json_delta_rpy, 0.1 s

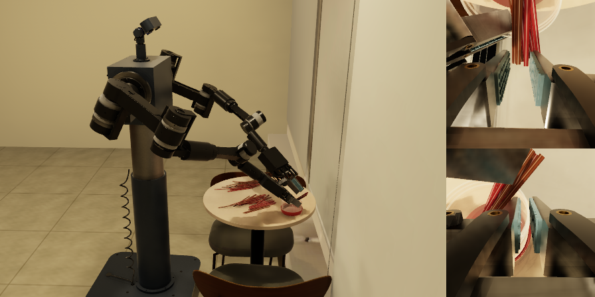R 646 -120 60, 71 29 -64, 38 -93 0, 8. L 651 -92 109, 66 -47 -59, 58 82 -1, 21. Camera 521 -1775 891, -10 93 -34, 99 11 0

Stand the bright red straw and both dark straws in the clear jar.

{"right": {"grip": 0.22}, "left": {"position": {"x": -5.0, "y": 5.5, "z": 9.0}, "grip": 0.27}}
